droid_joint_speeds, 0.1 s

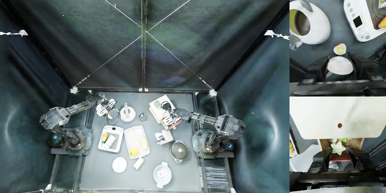R joints -30 -5 37 0 55 29, 139 -212 72, 3 2 -100, 52 -85 0, 44. L joints 49 -1 36 -11 55 95, 209 253 59, -10 -12 -99, -76 65 0, 60. Camera -219 -10 1237, 44 0 -90, 2 -100 1

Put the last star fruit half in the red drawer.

[0.00, 0.00, 0.00, 0.00, 0.00, 0.00, 1.00, -0.02, 0.09, 0.07, -0.02, -0.16, 0.02, 0.01]
